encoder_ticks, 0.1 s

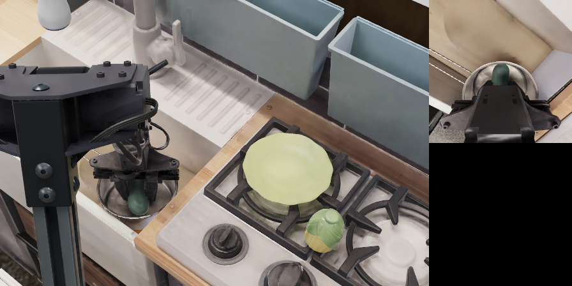R joints 39 30 18 1 39 1, 262 211 -37, 0 0 -100, 59 -81 0, 22. Camera -18 -122 594, 49 38 -79, 61 -79 0
2492,2384,2253,2065,2490,2060,22

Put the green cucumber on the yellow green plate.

2483,2317,2248,2061,2561,2115,11
